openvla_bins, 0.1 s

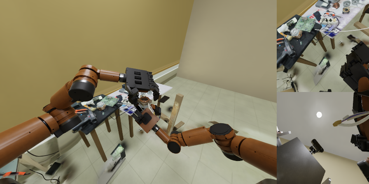R 44 79 544, 0 -60 -80, 99 13 -10, 60, tips -91 -69 153, -124 -147 147, -86 -150 149, -37 -90 42, -19 -109 35. L 22 44 543, -14 71 69, 73 -40 56, 101, tips -94 63 158, -140 168 148, -117 190 145, -36 90 43, -18 109 35. Base. Camera 657, 0 -85 -53

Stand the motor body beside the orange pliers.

128 128 128 128 128 128 98 128 128 128 128 128 128 128 128 128 128 128 128 128 128 128 128 128 128 128 128 128 170 128 128 128 128 128 128 128 128 128 128 128 128 128 128 128 128 128 128
